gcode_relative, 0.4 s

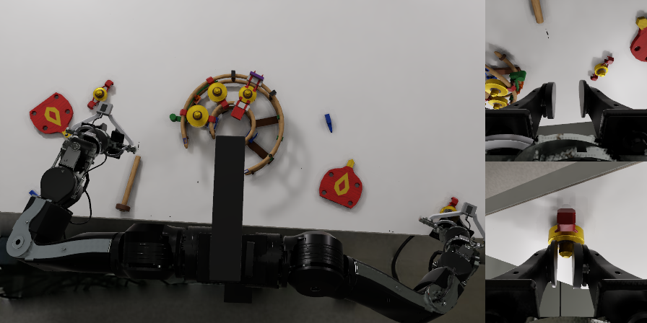R 141 -534 34, 60 -22 -77, 36 93 2, 16. L 274 313 148, 45 -9 -89, 21 98 1, 30. Camera 10 -17 1560, 15 1 -99, 7 -100 0

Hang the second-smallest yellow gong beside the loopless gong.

T1 G91 G1 X-4.0 Y1.1 Z20.6 A-0.1 B-0.2 C-0.1 S0.0
T2 G91 G1 X0.0 Y0.0 Z0.0 A0.0 B0.0 C0.0 S31.7
